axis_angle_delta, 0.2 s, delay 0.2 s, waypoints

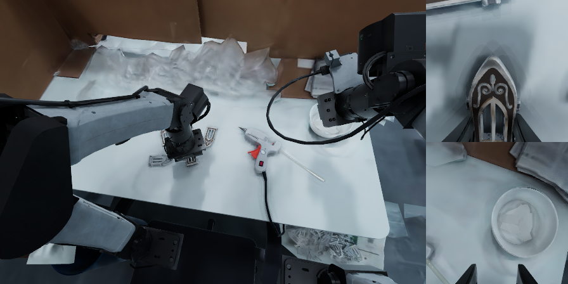R 360 -191 168, 51 -1 -86, 30 -94 19, 31. L 255 155 17, -2 2 -100, 44 -90 -3, 31. Camera 55 -1 556, 42 16 -89, 18 -98 -9

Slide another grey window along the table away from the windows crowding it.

right position: 0.0 0.0 0.0; rotation: -0.89 0.15 0.44 0.3; gripper: 3.2
left position: -0.2 -0.3 0.2; rotation: -0.59 -0.81 -0.07 0.5; gripper: 2.1
